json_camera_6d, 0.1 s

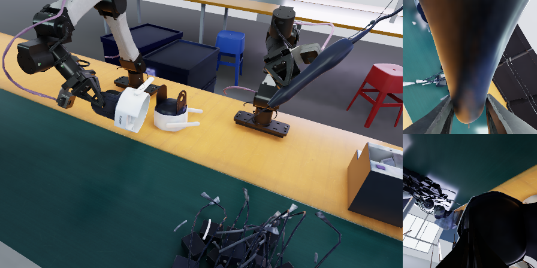R -287 -90 785, 63 76 18, 4 -26 97, 3. L 210 -113 672, -1 78 -63, -58 -52 -63, 34. Camera 580, 7 -81 -58
{"right": {"position": [-0.287, -0.090, 0.785], "rotation": [-0.779, 0.598, 0.189, 0.037, -0.256, 0.966], "gripper": 0.003}, "left": {"position": [0.210, -0.113, 0.672], "rotation": [0.817, -0.353, -0.456, -0.576, -0.520, -0.631], "gripper": 0.034}}

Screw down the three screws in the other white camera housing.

{"right": {"position": [-0.318, -0.111, 0.808], "rotation": [-0.882, 0.456, 0.119, -0.028, -0.302, 0.953], "gripper": 0.000}, "left": {"position": [0.236, -0.097, 0.685], "rotation": [0.704, -0.449, -0.551, -0.708, -0.375, -0.599], "gripper": 0.000}}
